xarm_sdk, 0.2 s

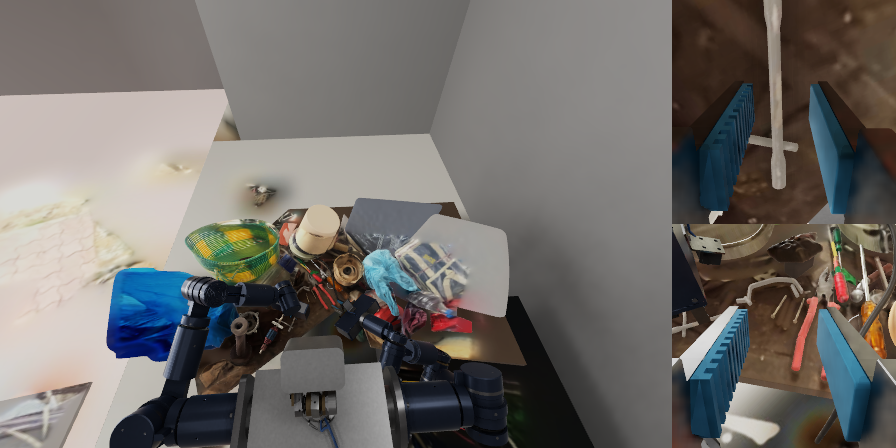R 359 -56 216, 58 58 -57, 70 -71 0, 29. L 383 138 42, -1 0 -100, -38 -92 1, 23. Camera -41 -35 1249, 62 -3 -79, -5 -100 0
right.set_servo_cartesian([358.8, -56.1, 215.8, -179.6, -55.5, 44.4])
right.set_gripper_position(266)
left.set_servo_cartesian([382.5, 137.8, 41.7, 179.7, 0.2, -22.4])
left.set_gripper_position(216)

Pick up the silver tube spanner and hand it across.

right.set_servo_cartesian([360.0, -58.9, 214.6, -180.0, -55.5, 44.6])
right.set_gripper_position(260)
left.set_servo_cartesian([381.6, 137.7, 30.4, 179.6, 0.2, -22.3])
left.set_gripper_position(201)
